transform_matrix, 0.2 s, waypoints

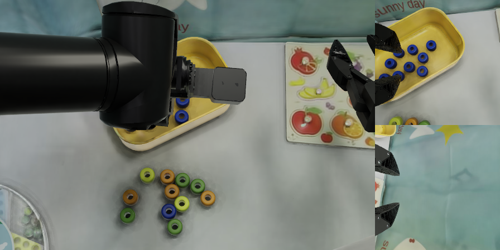R 511 -206 226, 94 7 -34, 8 -100 0, 49. L 494 98 94, 26 -6 -96, -95 17 -27, 40. Camera 141 85 859, 37 -3 -93, -8 -100 0
right matrix: 0.344 0.078 0.936 0.511 0.029 -0.997 0.073 -0.206 0.939 0.002 -0.345 0.226; gripper: 0.049
left matrix: -0.176 -0.949 0.263 0.494 -0.984 0.165 -0.063 0.098 0.017 -0.270 -0.963 0.094; gripper: 0.040

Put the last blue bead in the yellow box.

right matrix: 0.344 0.079 0.936 0.511 0.029 -0.997 0.074 -0.206 0.939 0.002 -0.345 0.226; gripper: 0.050
left matrix: -0.175 -0.948 0.265 0.490 -0.984 0.161 -0.073 0.097 0.026 -0.274 -0.961 0.100; gripper: 0.042
